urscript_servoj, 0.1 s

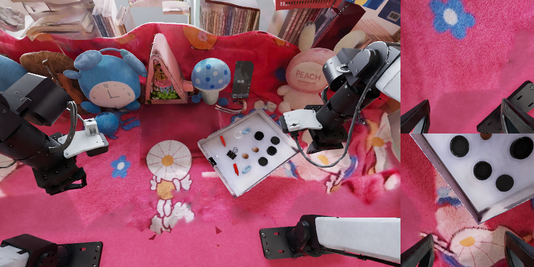R joints -10 86 72 -78 1 -98, 239 -351 134, -4 0 -100, 100 -3 -4, 69. L joints -19 73 62 -80 0 36, 181 247 134, -2 0 -100, -82 -57 1, 69. Camera 35 -26 547, 50 -7 -86, -7 -100 4
servoj([-0.1659, 1.4934, 1.2539, -1.3686, 0.0121, -1.7030]) # right
rq_move(76) # right
servoj([-0.3243, 1.2760, 1.0794, -1.3895, 0.0045, 0.6345]) # left
rq_move(75) # left

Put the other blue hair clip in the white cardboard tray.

servoj([-0.2025, 1.4439, 1.2227, -1.3565, 0.0044, -1.7383]) # right
rq_move(74) # right
rq_move(74) # left
